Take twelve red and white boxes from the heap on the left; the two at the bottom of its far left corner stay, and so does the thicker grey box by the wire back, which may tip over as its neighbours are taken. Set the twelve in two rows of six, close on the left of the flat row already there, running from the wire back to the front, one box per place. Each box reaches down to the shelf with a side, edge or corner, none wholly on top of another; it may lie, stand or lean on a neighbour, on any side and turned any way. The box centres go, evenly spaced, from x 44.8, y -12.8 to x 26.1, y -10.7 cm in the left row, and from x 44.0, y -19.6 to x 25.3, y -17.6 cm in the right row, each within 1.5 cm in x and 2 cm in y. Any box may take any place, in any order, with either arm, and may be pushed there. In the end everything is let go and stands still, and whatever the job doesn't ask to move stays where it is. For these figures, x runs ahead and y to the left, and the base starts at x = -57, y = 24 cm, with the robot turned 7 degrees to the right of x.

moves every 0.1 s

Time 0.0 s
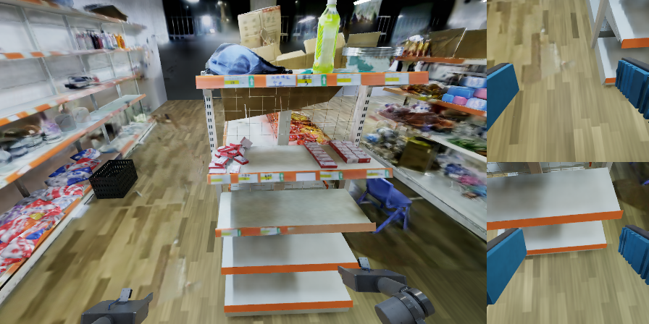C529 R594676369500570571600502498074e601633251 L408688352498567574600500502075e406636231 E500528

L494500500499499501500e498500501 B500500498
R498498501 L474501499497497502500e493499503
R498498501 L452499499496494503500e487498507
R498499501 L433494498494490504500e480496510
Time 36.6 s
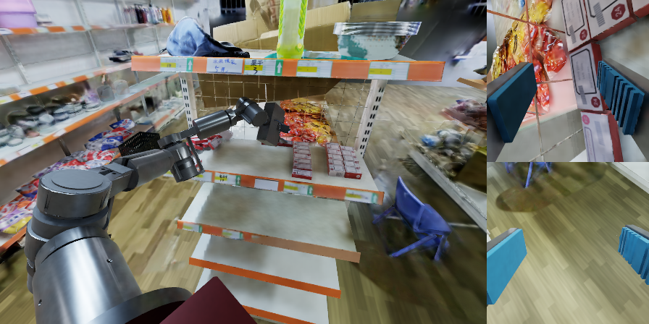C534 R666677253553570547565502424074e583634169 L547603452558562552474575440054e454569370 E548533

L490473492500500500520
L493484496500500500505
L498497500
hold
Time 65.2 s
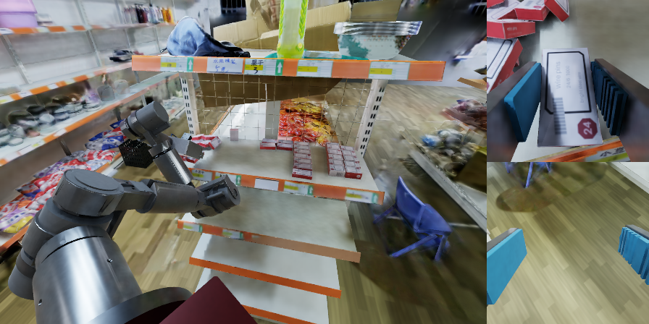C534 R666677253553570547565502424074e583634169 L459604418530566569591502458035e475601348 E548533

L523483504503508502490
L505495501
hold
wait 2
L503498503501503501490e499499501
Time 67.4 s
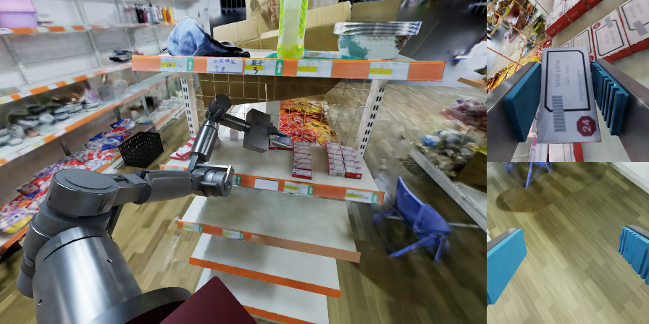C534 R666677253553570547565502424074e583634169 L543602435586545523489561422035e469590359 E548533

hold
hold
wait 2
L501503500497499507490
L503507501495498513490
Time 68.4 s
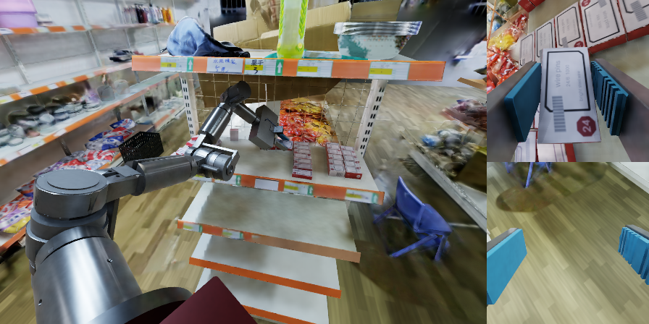C534 R666677253553570547565502424074e583634169 L545607436571567519477549416035e472576363 E548533

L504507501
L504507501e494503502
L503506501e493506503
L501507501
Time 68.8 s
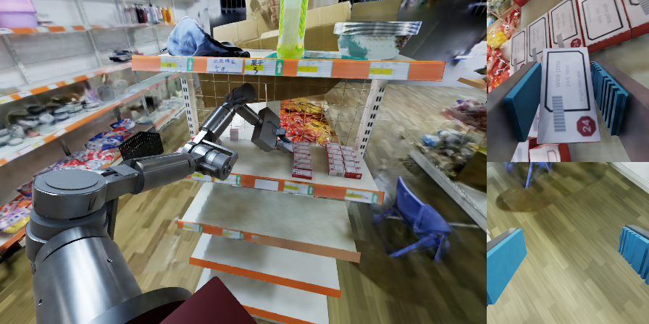C534 R666677253553570547565502424074e583634169 L546609436570569519476548416035e471574364 E548533

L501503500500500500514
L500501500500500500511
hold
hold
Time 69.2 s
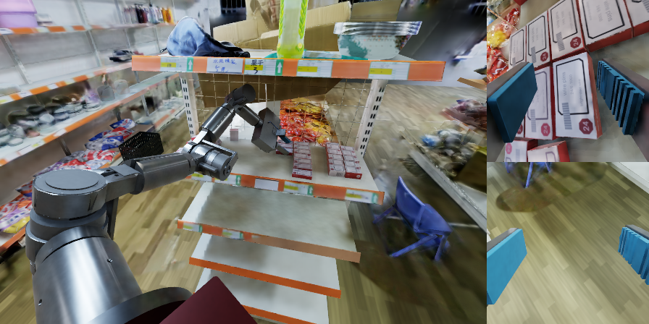C534 R666677253553570547565502424074e583634169 L546610436570569519476548416046e471574364 E548533

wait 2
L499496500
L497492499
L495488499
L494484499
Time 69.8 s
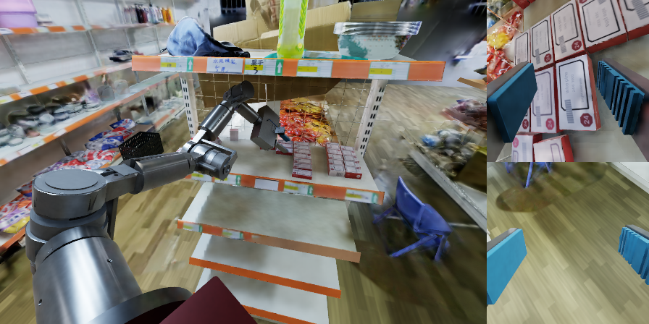C534 R666677253553570547565502424074e583634169 L545606436570569519475548416046e469574364 E548533

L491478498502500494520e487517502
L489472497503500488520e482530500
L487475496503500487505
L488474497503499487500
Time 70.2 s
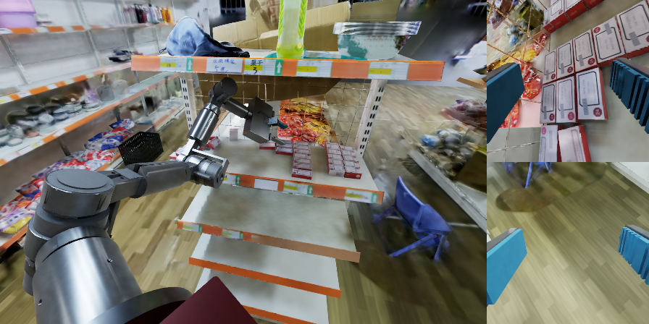C534 R666677253553570547565502424074e583634169 L541595435579557522483555418066e465582364 E548533

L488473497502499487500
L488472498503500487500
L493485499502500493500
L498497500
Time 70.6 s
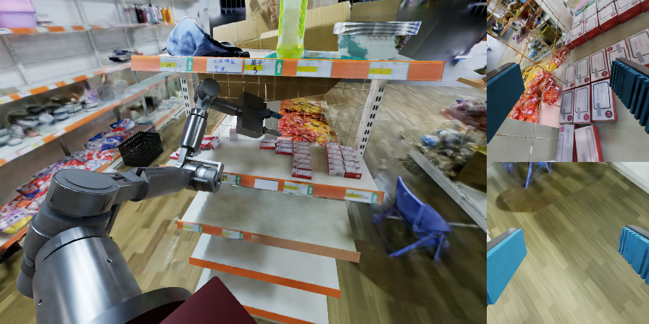C534 R666677253553570547565502424074e583634169 L537585434587542525493560421066e461588363 E548533

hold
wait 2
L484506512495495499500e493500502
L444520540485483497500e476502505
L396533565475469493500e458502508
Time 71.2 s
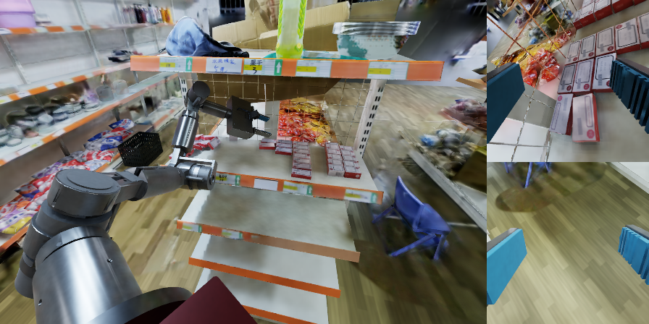C534 R666677253553570547565502424074e583634169 L519591445584543533511546412066e454588364 E548533

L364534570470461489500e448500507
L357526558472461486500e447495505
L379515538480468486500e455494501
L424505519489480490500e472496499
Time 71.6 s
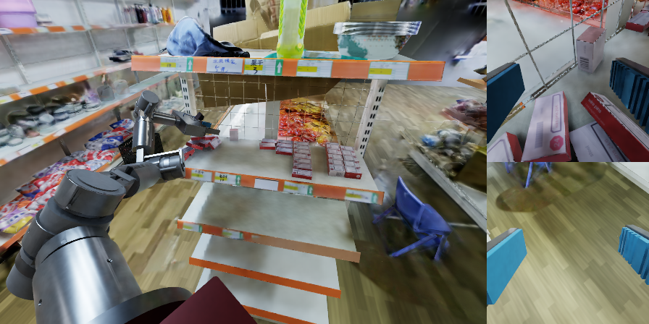C534 R666677253553570547565502424074e583634169 L465601465569544557561507421066e435587365 E548533

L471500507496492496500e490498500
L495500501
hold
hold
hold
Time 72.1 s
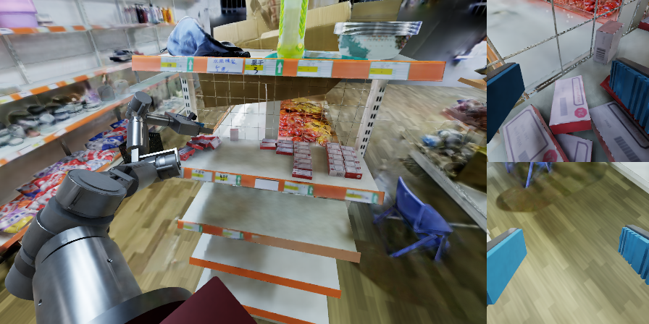C534 R666677253553570547565502424074e583634169 L461601466568544559564504424066e433586365 E548533

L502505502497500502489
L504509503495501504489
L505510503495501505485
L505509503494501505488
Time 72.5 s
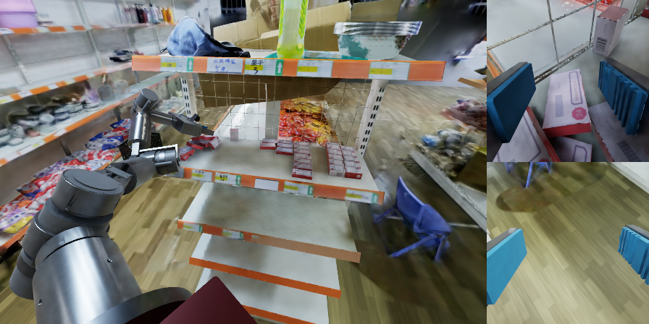C534 R666677253553570547565502424074e583634169 L463605467566552554563501422047e433581366 E548533

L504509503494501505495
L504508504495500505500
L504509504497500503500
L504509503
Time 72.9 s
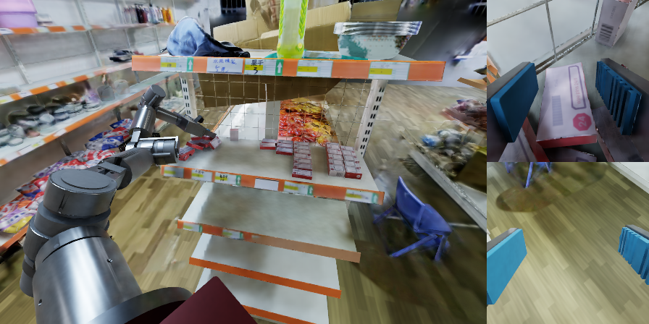C534 R666677253553570547565502424074e583634169 L464609468563559551563500422044e432574368 E548533

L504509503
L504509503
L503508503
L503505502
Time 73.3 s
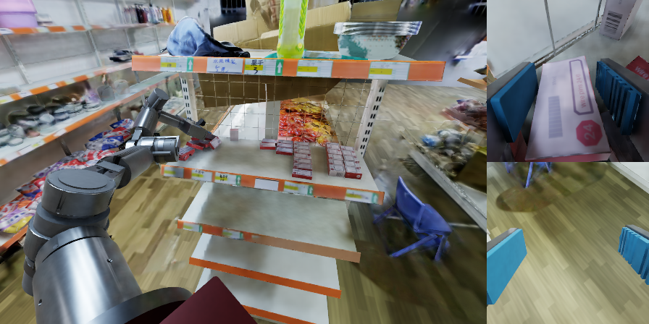C534 R666677253553570547565502424074e583634169 L466613470563559551563500422044e433573369 E548533

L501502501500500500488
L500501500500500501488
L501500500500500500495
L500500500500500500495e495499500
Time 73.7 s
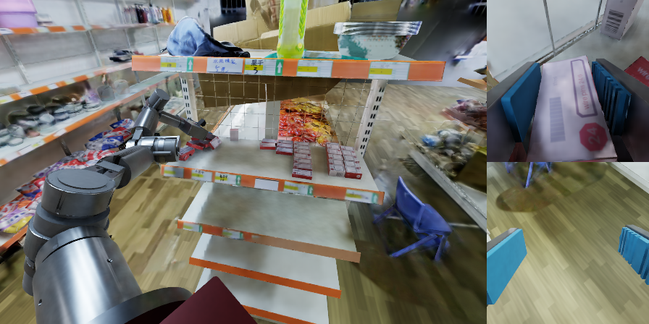C534 R666677253553570547565502424074e583634169 L466613470563559551563500422037e433572369 E548533

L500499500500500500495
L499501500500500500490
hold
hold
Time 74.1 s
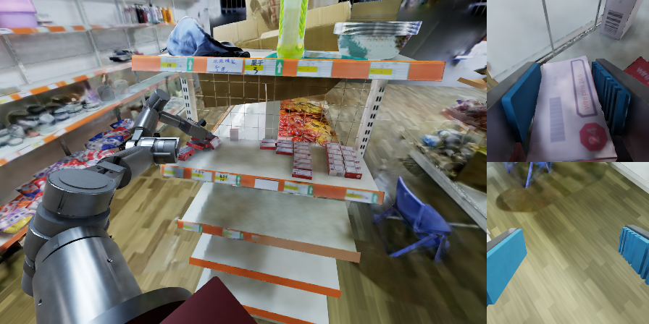C534 R666677253553570547565502424074e583634169 L466614470563559551563500422037e432573369 E548533

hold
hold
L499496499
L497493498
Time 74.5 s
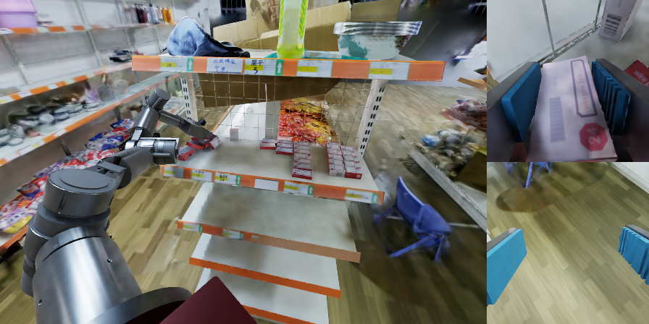C534 R666677253553570547565502424074e583634169 L466612470563559551563500422037e432573369 E548533

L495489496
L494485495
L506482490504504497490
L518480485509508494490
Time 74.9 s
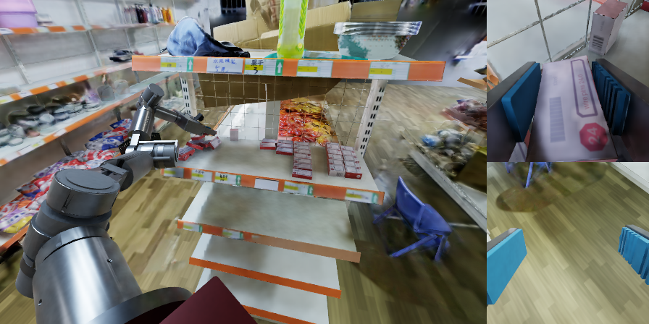C534 R666677253553570547565502424074e583634169 L467605466567554551560502420037e432578367 E548533

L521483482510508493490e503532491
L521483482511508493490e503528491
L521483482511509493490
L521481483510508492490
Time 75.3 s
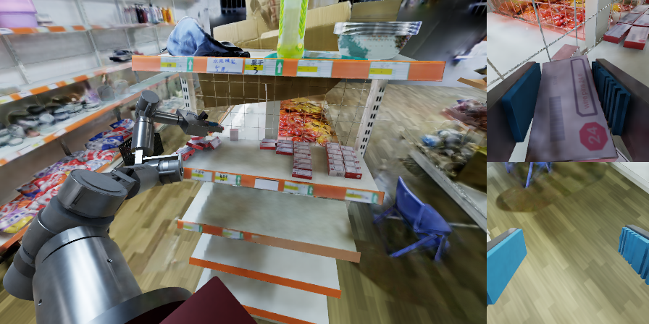C534 R666677253553570547565502424074e583634169 L476596459578538550550511414037e434589364 E548533

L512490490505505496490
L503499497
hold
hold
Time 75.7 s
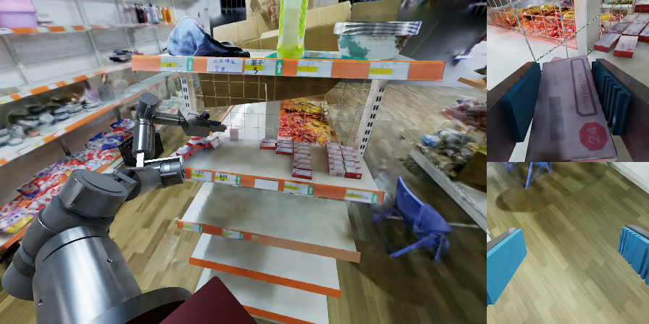C534 R666677253553570547565502424074e583634169 L478595457580536548547512413037e436590364 E548533

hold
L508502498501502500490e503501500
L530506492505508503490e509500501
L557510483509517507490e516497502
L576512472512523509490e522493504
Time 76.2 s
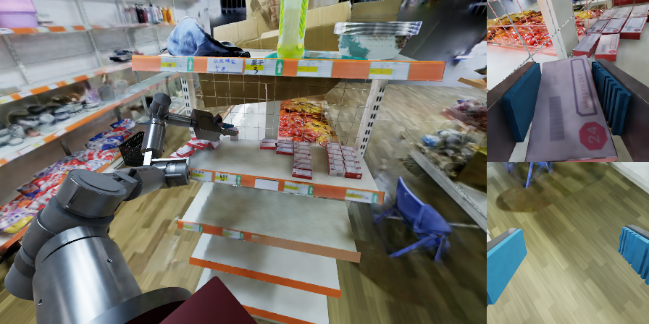C534 R666677253553570547565502424074e583634169 L496599452585538537529524407037e440589364 E548533

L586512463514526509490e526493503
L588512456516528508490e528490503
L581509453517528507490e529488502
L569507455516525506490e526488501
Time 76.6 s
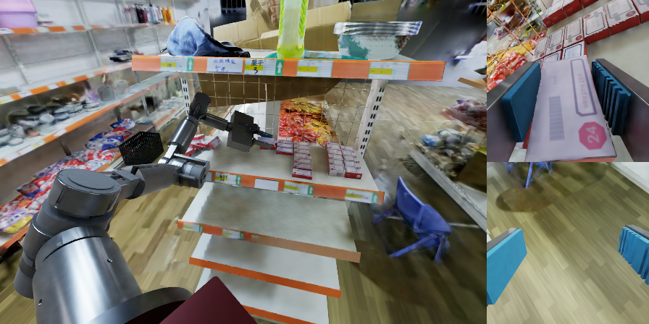C534 R666677253553570547565502424074e583634169 L532603434590543510486548413037e452585366 E548533

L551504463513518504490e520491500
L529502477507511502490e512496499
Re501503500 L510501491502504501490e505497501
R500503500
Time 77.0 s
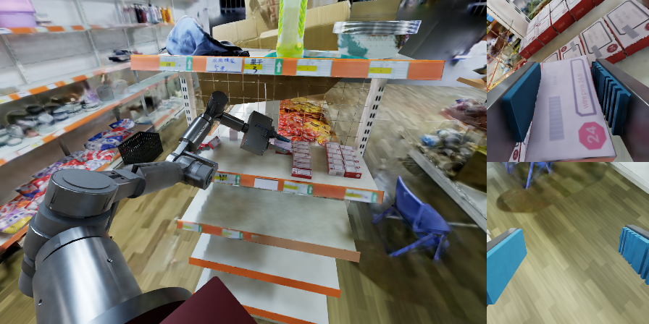C534 R666676253553570548565502424074e583634169 L543603426589546502473555421037e457583366 E548533

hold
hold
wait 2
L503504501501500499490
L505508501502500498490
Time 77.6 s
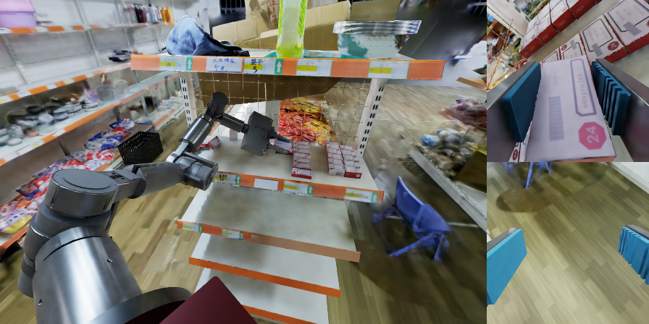C534 R666677253553570547565502424074e583634169 L544604427589545503474557422037e457584366 E548533

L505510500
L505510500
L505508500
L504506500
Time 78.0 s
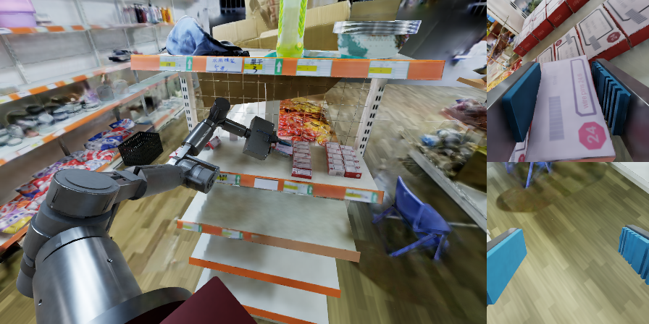C534 R666677253553570547565502424074e583634169 L546608427590544503474557422037e458585365 E548533

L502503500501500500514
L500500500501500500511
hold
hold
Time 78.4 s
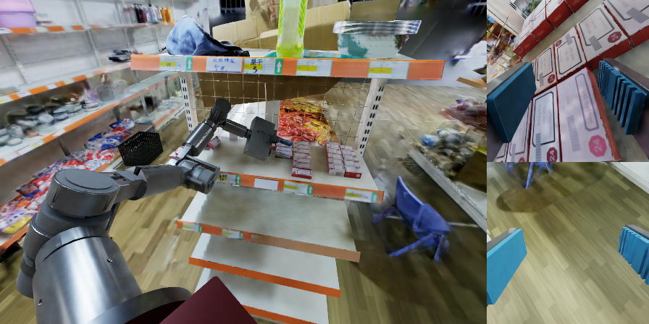C534 R666676253553570547565502424074e583634169 L546608427590544503474558423048e458585365 E548533

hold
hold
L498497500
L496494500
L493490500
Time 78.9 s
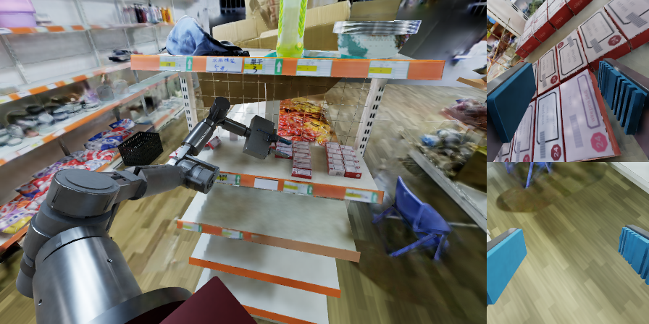C534 R666676253553570547565502424074e583634169 L545606427590544503474558423048e457586365 E548533

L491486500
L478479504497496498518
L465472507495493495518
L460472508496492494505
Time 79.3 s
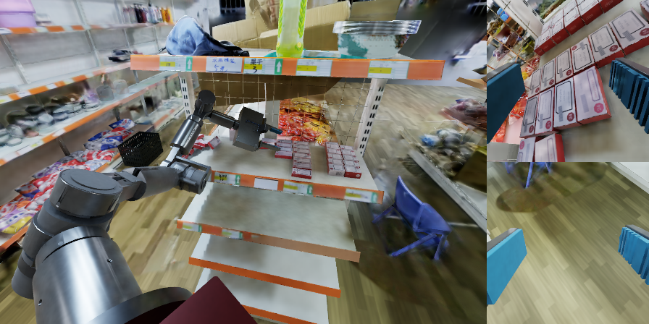C534 R666676253553570547565502424074e583634169 L534596428591540508483555418065e451588365 E548533

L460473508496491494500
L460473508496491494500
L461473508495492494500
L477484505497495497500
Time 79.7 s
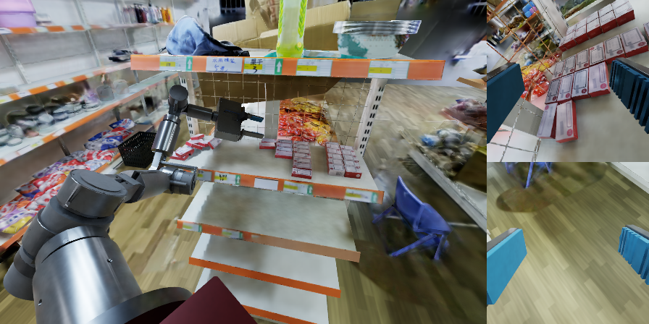C534 R666676253553570548565502424074e583634169 L518584431593532517498550414066e443592364 E548533

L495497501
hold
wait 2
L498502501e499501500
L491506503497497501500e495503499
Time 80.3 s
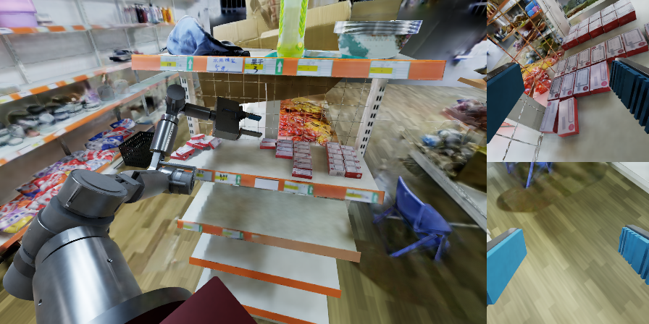C534 R666676253553570547565502424074e583634169 L517585432593533518499549413066e441592364 E548533

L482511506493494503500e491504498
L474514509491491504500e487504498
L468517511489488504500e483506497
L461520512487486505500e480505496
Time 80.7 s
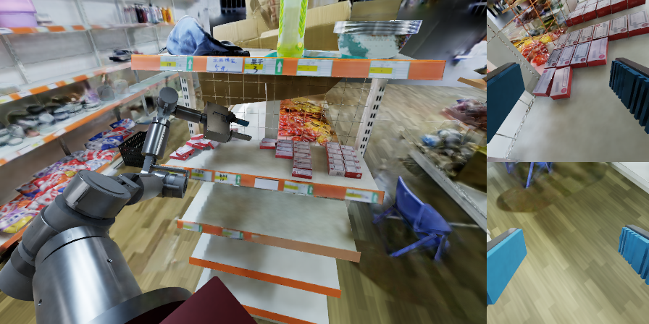C534 R666676253553570547565502424074e583634169 L504591435588541526511534407066e435594362 E548533

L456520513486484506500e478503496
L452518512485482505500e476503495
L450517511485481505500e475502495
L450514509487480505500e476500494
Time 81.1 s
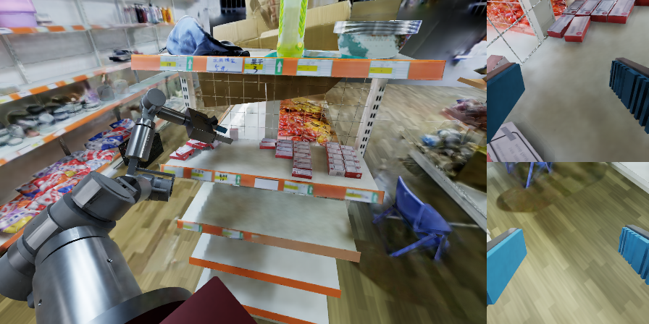C534 R666676253553570547565502424074e583634169 L483598440575554538536514408066e425595360 E548533

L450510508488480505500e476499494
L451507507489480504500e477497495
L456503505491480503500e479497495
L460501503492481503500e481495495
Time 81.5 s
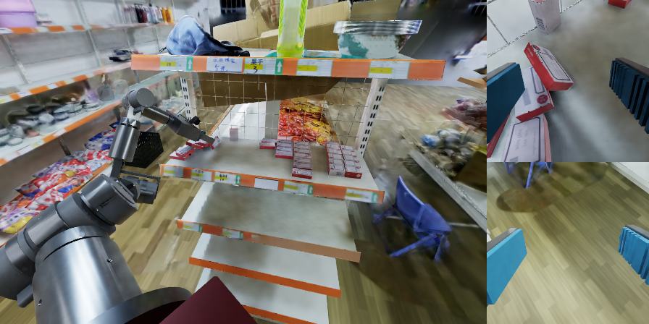C534 R666676253553570547565502424074e583634169 L463600442559564549563502422066e416594357 E548533

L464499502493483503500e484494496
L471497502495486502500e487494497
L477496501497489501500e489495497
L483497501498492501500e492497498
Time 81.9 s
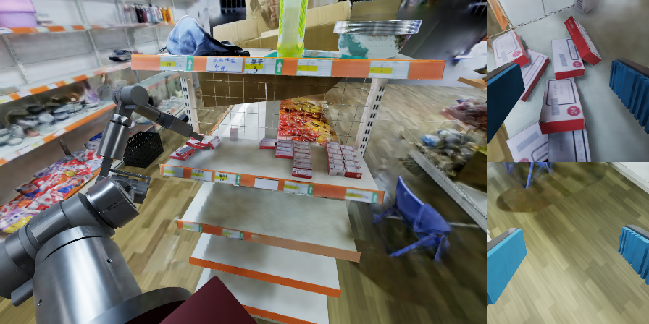C534 R666676253553570547565502424074e583634169 L451599442547569555577498436066e410591356 E548533

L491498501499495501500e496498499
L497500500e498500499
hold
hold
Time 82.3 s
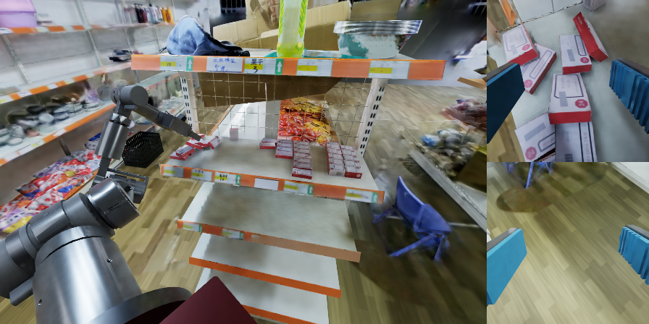C534 R666676253553570547565502424074e583634169 L450599442545570556579498439066e409590356 E548533

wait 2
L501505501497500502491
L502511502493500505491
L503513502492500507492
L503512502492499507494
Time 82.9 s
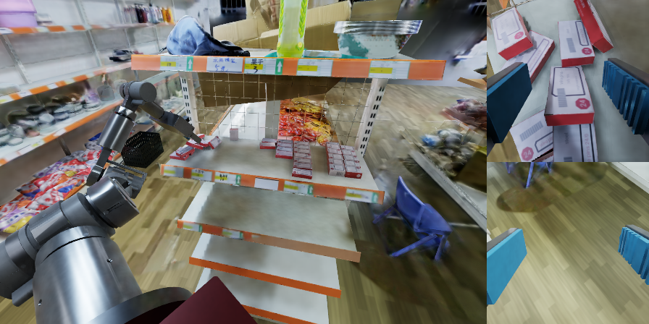C534 R666676253553570547565502424074e583634169 L450603443539578549579498439054e409585358 E548533

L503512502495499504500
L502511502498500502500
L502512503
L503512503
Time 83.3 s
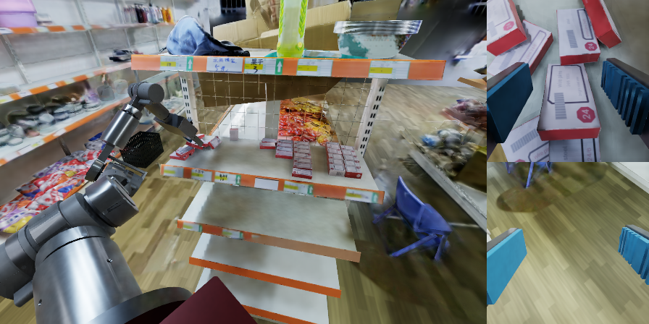C534 R666676253553570547565502424074e583634169 L452608444537581546580498440053e409582359 E548533

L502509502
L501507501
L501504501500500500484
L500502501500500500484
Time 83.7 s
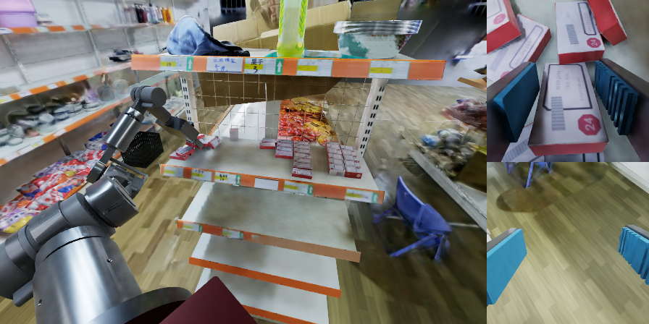C534 R666676253553570547565502424074e583634169 L452610445537581546580498440040e409584359 E548533

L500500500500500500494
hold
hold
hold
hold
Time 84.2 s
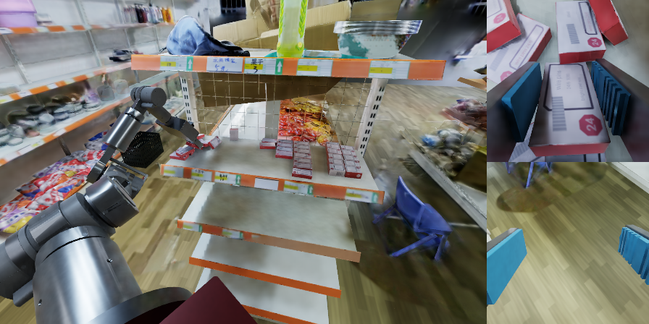C534 R666676253553570547565502424074e583634169 L452610445537581546580498440037e409584359 E548533

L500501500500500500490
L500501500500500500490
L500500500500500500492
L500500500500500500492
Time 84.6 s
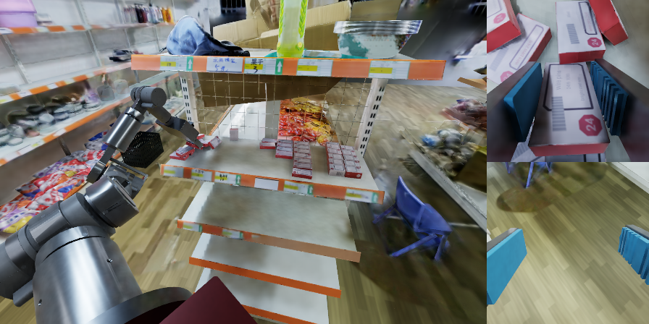C534 R666676253553570547565502424074e583634169 L452610445537581546580498440036e409584359 E548533

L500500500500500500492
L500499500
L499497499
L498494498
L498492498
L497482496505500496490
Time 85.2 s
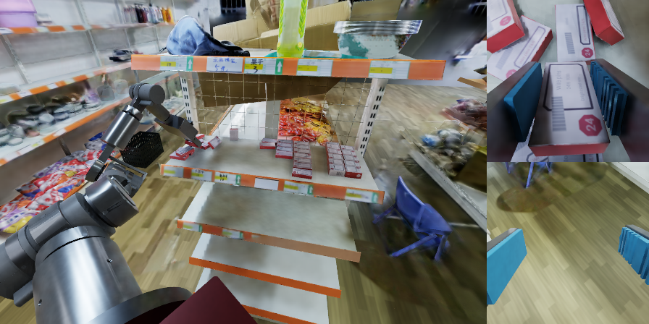C534 R666676253553570547565502424074e583634169 L451606444538580547580498440036e409584359 E548533

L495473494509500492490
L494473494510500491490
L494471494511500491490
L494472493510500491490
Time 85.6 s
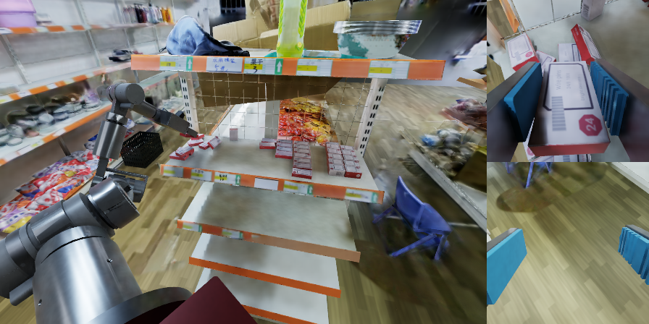C534 R666676253553570547565502424074e583634169 L449595442546567558580497439036e409591355 E548533

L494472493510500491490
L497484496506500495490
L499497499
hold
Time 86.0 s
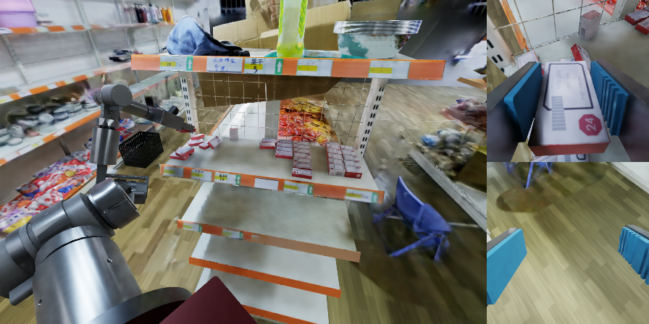C534 R666676253553570547565502424074e583634169 L448588440551558563579497439036e410595354 E548533

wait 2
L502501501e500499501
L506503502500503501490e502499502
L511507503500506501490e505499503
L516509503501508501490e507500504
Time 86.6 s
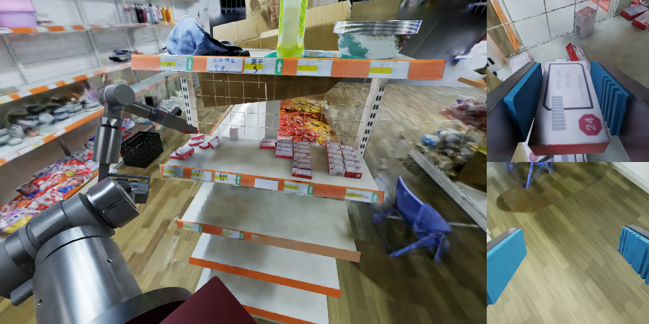C534 R666676253553570547565502424074e583634169 L451590441554559560575498434036e412594355 E548533

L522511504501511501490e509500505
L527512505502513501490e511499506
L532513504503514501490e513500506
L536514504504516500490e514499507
